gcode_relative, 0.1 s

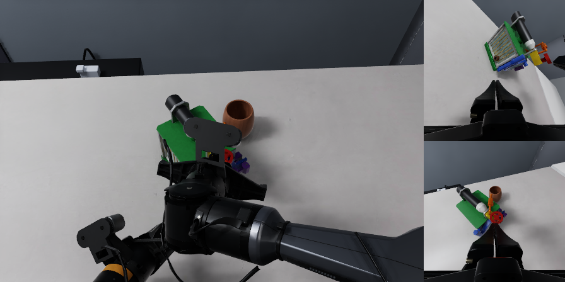R 319 -15 192, 72 -18 -67, -30 -95 -7, 0. L 254 92 87, 78 -36 -52, 6 -78 62, 0. Camera -8 16 719, 59 -4 -81, -6 -100 0

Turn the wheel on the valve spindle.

T1 G91 G1 X0.3 Y-0.2 Z-0.5 A0.1 B0.1 C-0.1 S0.0
